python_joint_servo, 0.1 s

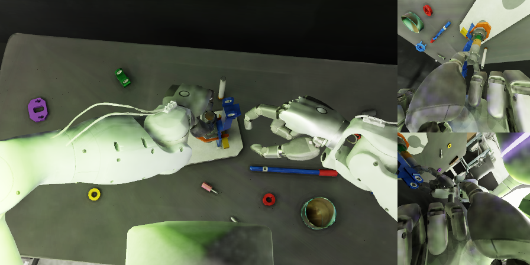R joints 72 -74 13 115 -68 7 15, 389 -102 305, -11 77 -62, -96 -24 -13, 29, tips -51 -71 199, -48 -108 198, -29 -73 101, -9 -77 96, 10 -85 87. L joints 119 -19 -44 99 -46 -15 -35, 473 -20 173, 2 -24 -97, 100 7 0, 23, tips -44 80 194, -44 112 194, -23 80 98, -2 81 92, 15 86 84. Camera 175 2 1053, 28 0 -96, 0 -100 0
right.servo_j([1.262, -1.287, 0.228, 2.003, -1.192, 0.126, 0.262])
right.gripper.move(0.029)
right.move_thumb(-0.051, -0.071, 0.199)
right.move_index(-0.048, -0.108, 0.198)
right.move_middle(-0.029, -0.073, 0.101)
right.move_ring(-0.009, -0.077, 0.096)
right.move_little(0.010, -0.085, 0.087)
left.servo_j([2.069, -0.326, -0.772, 1.725, -0.797, -0.261, -0.616])
left.gripper.move(0.023)
left.move_thumb(-0.044, 0.080, 0.194)
left.move_index(-0.044, 0.112, 0.194)
left.move_middle(-0.023, 0.080, 0.098)
left.move_ring(-0.002, 0.081, 0.092)
left.move_little(0.015, 0.086, 0.084)

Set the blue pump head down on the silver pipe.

right.gripper.move(0.031)
right.move_index(-0.048, -0.107, 0.197)
left.servo_j([2.092, -0.292, -0.820, 1.719, -0.750, -0.296, -0.581])
left.gripper.move(0.000)
left.move_thumb(-0.044, 0.080, 0.195)
